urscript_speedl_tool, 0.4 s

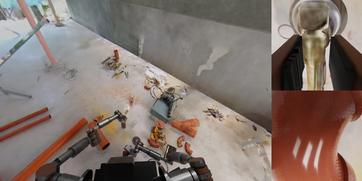R -96 1426 351, -36 91 20, -75 -41 52, 72. L -166 1259 688, 13 96 26, -89 -1 46, 19. Camera 1486, 0 73 69, 100 0 0

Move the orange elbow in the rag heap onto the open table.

speedl(in_tool([0.000, 0.035, -0.181, -0.02, 0.00, 0.03]), a=5) # right
rq_move(0) # right
speedl(in_tool([0.000, 0.000, 0.000, 0.00, 0.00, 0.00]), a=5) # left
rq_move(255) # left
